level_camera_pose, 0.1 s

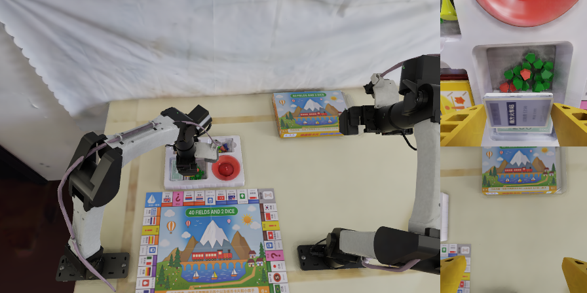R 369 554 399, -2 88 47, 100 1 4, 94. L -98 813 425, 4 100 4, 4 3 -100, 60. Camera 874, 0 86 51, 100 0 0
R592639350498588547600501504094 L476703356504600504504503400060

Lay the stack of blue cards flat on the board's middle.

L477699357507600507504507400056
